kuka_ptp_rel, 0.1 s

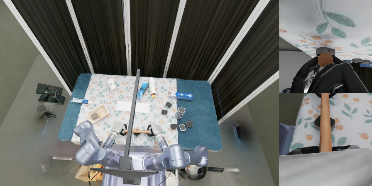R joints 12 -100 11 -109 -58 57 -42, 264 -91 42, -5 76 -64, 100 3 -5, 25, tips -11 96 117, -25 118 139, -30 80 93, -38 85 71, -52 85 59. L joints -46 -107 15 -109 40 97 24, 256 90 42, -1 -82 -57, 100 2 -5, 24, tips 19 94 114, 42 118 135, 34 78 80, 43 82 63, 56 84 49. Camera -140 -34 1329, 52 3 -86, 7 -100 1

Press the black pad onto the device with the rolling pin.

R: PTP_REL {A1 -0.06, A2 -0.21, A3 -0.08, A4 0.29, A5 -0.17, A6 -0.02, A7 0.10}
R: GRIP(0.0)
L: PTP_REL {A1 0.13, A2 -0.10, A3 0.12, A4 0.28, A5 0.08, A6 -0.08, A7 -0.13}
L: GRIP(0.0)
L: SET_thumb({thumb_x -0.4, thumb_y 0.5, thumb_z -0.9})
